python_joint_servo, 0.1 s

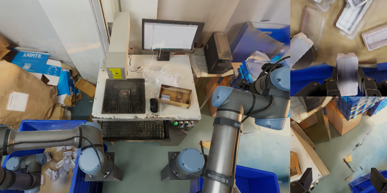R joints -109 -54 -113 -75 82 16, 269 -519 416, 39 -28 -88, -60 -80 -1, 88. L joints 13 -151 -115 4 87 200, 22 801 -269, 2 14 -99, -99 14 0, 31. Camera -129 -2 1048, 51 -2 -86, -1 -100 2
right.servo_j([-1.894, -0.943, -1.965, -1.317, 1.431, 0.274])
right.gripper.move(0.088)
left.servo_j([0.233, -2.644, -2.015, 0.075, 1.519, 3.492])
left.gripper.move(0.031)

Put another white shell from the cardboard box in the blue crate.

left.servo_j([0.233, -2.668, -2.003, 0.087, 1.519, 3.492])
left.gripper.move(0.016)
